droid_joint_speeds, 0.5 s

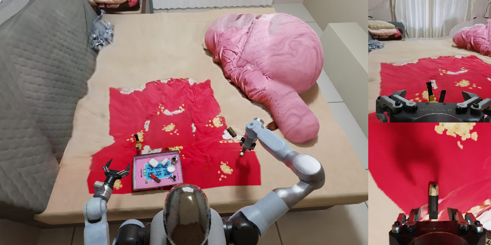R joints -119 -34 69 86 -7 28 -55, 521 -423 77, 14 -10 -98, 57 82 0, 50. L joints 95 -63 -71 -134 -38 35 24, 423 336 206, 93 -24 -28, -25 -97 0, 103. Camera -104 18 1322, 56 -4 -83, -6 -100 0

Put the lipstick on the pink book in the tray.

[-0.16, -0.06, -0.01, -0.10, -0.07, -0.04, 0.16, 0.53, 0.00, 0.00, 0.00, 0.00, 0.00, 0.00, 0.00, 0.00]
